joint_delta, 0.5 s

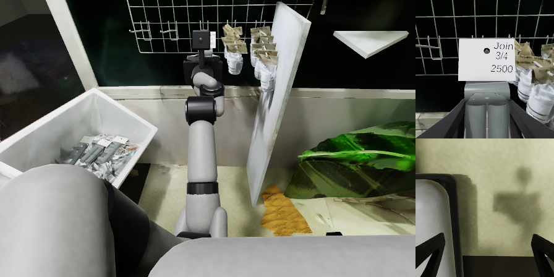R joints 56 32 18 -136 13 69 -3, 189 -301 280, 14 -9 -99, 1 -100 9, 89. L joints 9 -18 -16 -124 -24 32 -4, 659 73 743, 100 -7 2, -7 -100 0, 41. Torso joints 280. Base. Camera 64 64 1012, 70 1 -72, -1 -100 -2

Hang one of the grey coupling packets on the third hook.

L491494509521500488500459 B500500500
